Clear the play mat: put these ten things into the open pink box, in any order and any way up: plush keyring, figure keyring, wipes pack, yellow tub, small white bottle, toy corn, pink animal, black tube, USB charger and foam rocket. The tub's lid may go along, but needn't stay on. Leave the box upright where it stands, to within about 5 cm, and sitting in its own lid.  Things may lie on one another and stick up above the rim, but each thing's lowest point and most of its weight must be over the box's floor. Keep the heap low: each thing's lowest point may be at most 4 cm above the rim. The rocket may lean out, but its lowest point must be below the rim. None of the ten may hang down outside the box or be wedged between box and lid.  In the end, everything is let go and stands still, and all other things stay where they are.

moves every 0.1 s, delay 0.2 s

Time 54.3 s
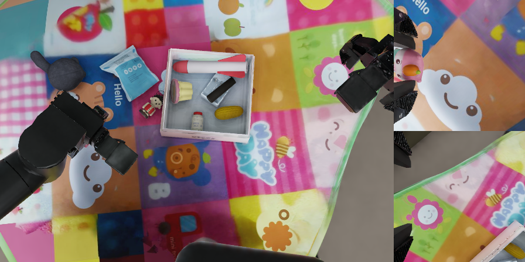C578 R582740323500600502435498576083e634661254 L439774306486598511438500422047e401683233

L501498501
L501499501
hold
L510493503501504500490
L520486506502508501490
L541480511503515501490
L555478513503521501490
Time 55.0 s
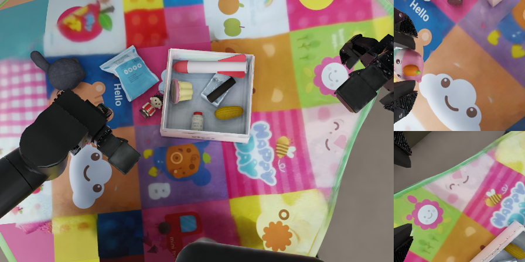C578 R582740323500600502435498576083e634661254 L445770308486598514432501427047e403683237

L564479515504524501490
L565482516505524502490
L566487515504524502490
L565490515504524502490
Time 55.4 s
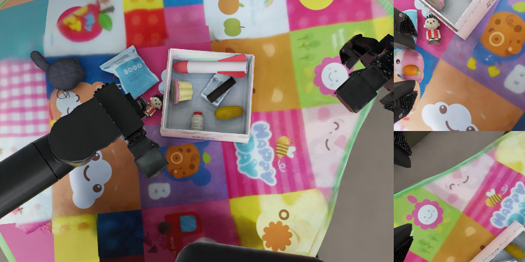C578 R582740323500600502435498576083e634661254 L467763313490597522414502449047e410684245

L564493516504524502490e538505528
L566496517504525502490e542503528
L564503516504523501490
L560508516504522502490
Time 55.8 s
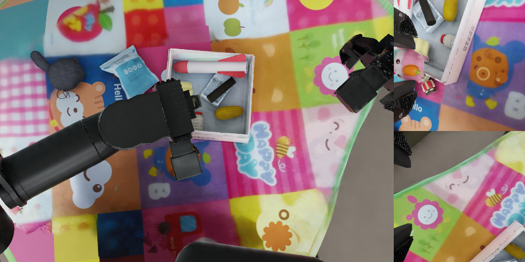C578 R582740323500600502435498576083e634661254 L493761319496596529402502482047e424685256

L544517510503517502490
L530521508502512502490
L512524504501505502490
L504522501
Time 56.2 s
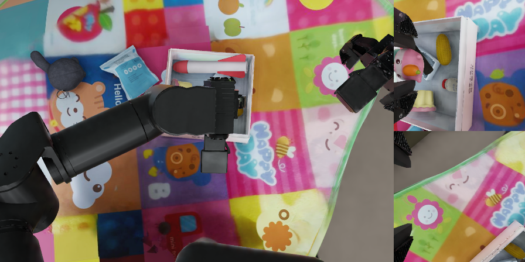C578 R582740323500600502435498576083e634661254 L512766324503594534400501507047e438685263

L499519499
L499516498
L500508499500500500514
L500503499500500500513
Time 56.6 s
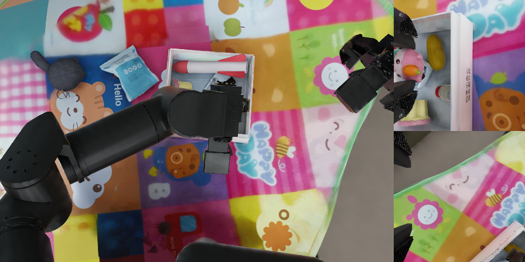C578 R582740323500600502435498576083e634661254 L514772324503594534400500508047e442686264

L500501500500500500511
L500501500500500500506
hold
hold
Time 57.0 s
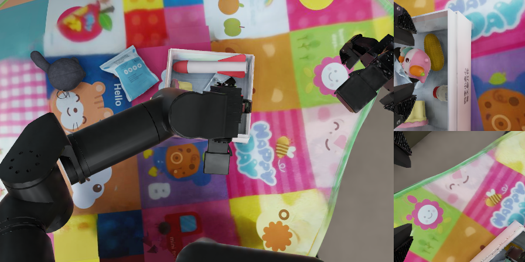C578 R582740323500600502435498576083e634661254 L513773324503594534400500508059e442687264

hold
L500491496
L500481492
L498470490500499499500
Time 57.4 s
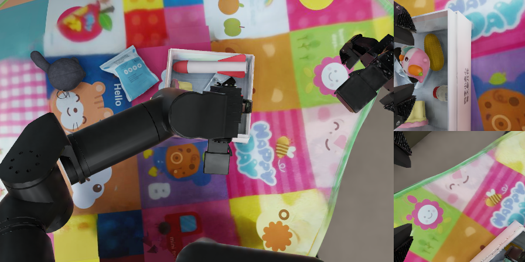C578 R582740323500600502435498576083e634661254 L513772323502594534400499509059e441686264

L494463491
L474470500500490499500
L455480508501483499500
L437492513500478500495
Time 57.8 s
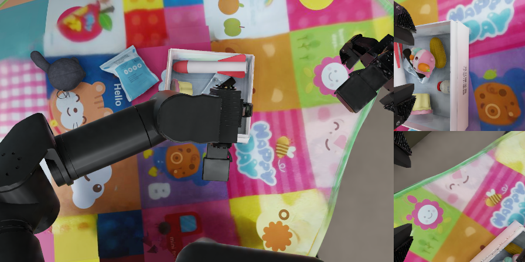C578 R582740323500600502435498576083e634661254 L507760321500594534400500500059e433685261

L434498513499477500495
L431501517500477500492
L432502517500478500495
L431504517500479500493
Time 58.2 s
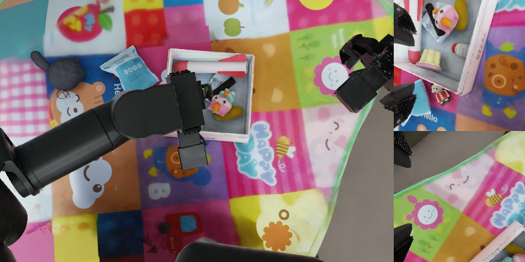C578 R582740323500600502435498576083e634661254 L484759326490594533404500473055e423684256

L431505518500479500495e482501485
L430505518500480500495e485500487
L431505517500482500500
L430505518500484500500
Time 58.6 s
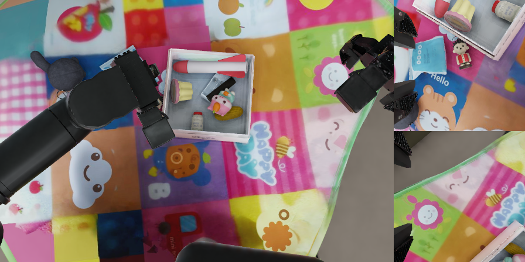C578 R582740323500600502435498576083e634661254 L457760333482594529415500447048e415683251

L430504518500485500500
L431501519500487500500
L433500518500490500500
L447499514500494500500
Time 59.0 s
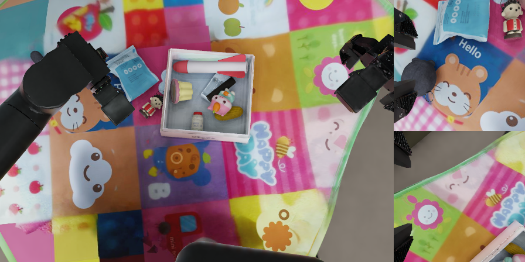C578 R582740323500600502435498576083e634661254 L430763340476594524428500431047e411681250

L461498510500496500500
L482498506
L494498503
L502499501
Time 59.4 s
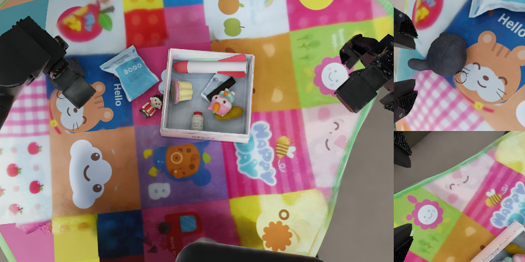C578 R582740323500600502435498576083e634661254 L413763344475594523432500426047e411678251

hold
hold
L497508505500502500500
L493517509
L490524509500502501500
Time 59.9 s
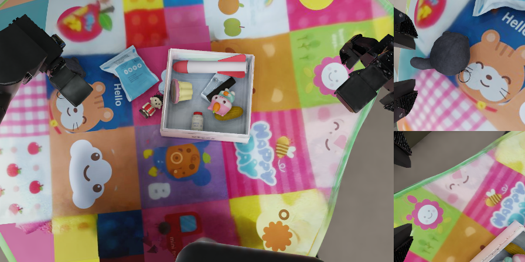C578 R582740323500600502435498576083e634661254 L414764345476594524431500427047e412678252

L490526509
L492523506
L494518504
L496513503
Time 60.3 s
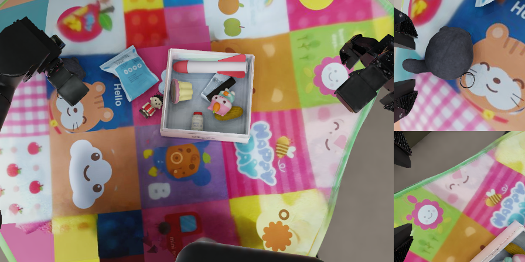C578 R582740323500600502435498576083e634661254 L410774348476594524430500429047e418679257

L496510502
L497505502500500500460
L499502501500500500460
L499500501500500500461
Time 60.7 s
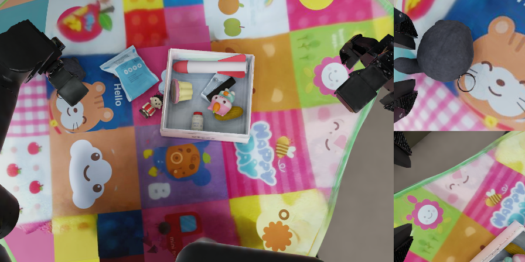C578 R582740323500600502435498576083e634661254 L409778349476594524430500428039e423679260

L500500500500500500477
L500499500500500500478
L500500500500500500478
hold
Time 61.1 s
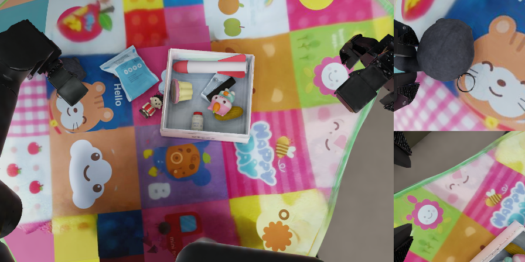C578 R582740323500600502435498576083e634661254 L409778350476594524430500429023e424679260

L499493500
L500485500
L509475500501503501490
L517470499501506501490
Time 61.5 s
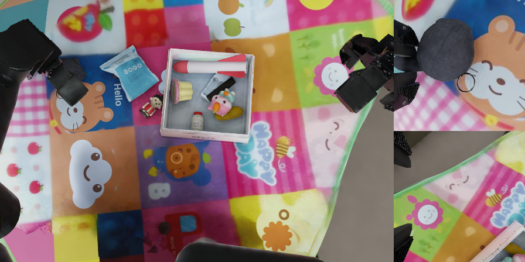C578 R582740323500600502435498576083e634661254 L409776349475594523430499429023e421679259

L522477498501507500490
L519486497501506501490
L511494498501503500490
L504499499
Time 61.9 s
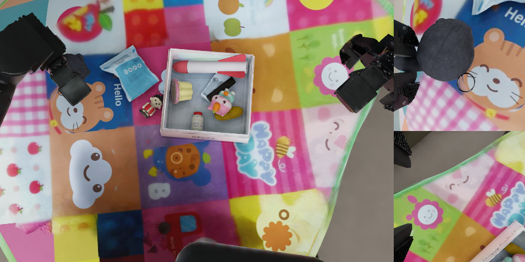C578 R582740323500600502435498576083e634661254 L416766349476593527424499434023e415677255

hold
hold
L513495498501504501490
L525489496501509502490
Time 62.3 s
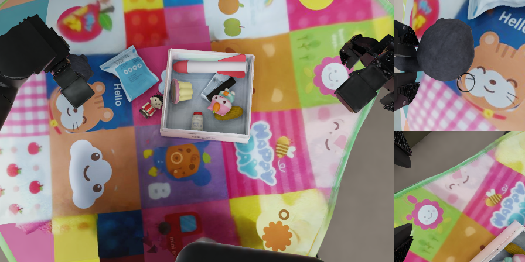C578 R582740323500600502435498576083e634661254 L416766348476593527424499435023e414677254

L546483492502516503490
L558480489502520505490
L568482487502523505490
L570485487503524505490
